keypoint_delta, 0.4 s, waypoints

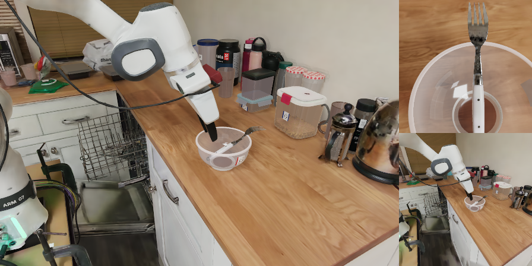R 30 345 632, 35 93 11, 32 -1 -95, 46. Camera 465, 0 48 88, 100 0 0

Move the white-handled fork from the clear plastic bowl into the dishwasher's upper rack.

R553560525500498498498499507
